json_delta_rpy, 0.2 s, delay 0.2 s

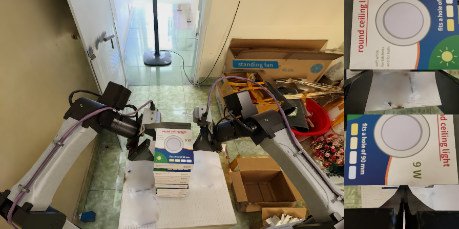R 255 -72 310, 2 86 -50, 100 -4 -3, 0. L 258 66 317, -4 -82 -57, -100 3 2, 87. Camera -60 16 835, 66 -2 -75, -1 -100 2

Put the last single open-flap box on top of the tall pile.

{"right": {"position": {"x": 0.4, "y": 0.9, "z": -4.0}, "rotation": {"roll": -0.1, "pitch": -0.1, "yaw": 0.0}}, "left": {"position": {"x": 1.1, "y": 1.2, "z": -4.5}, "rotation": {"roll": -0.1, "pitch": 0.1, "yaw": 0.0}}}
